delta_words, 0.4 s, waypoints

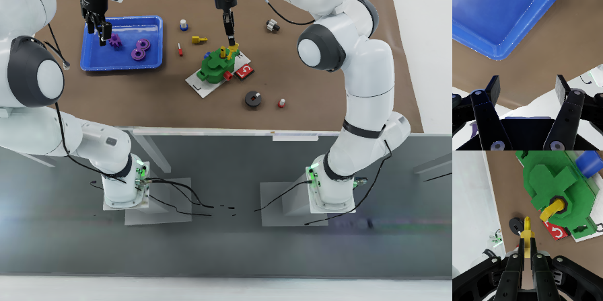R 31 836 688, 17 79 -58, 5 58 81, 10. L -441 809 677, -31 91 -28, 67 0 -75, 68. Camera 1001, 1 95 31, 100 -1 0

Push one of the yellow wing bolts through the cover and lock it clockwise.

R left 65 up 18 near 31 tipaway 13 cw 19 tipright 20 close 10 L right 0 close 1
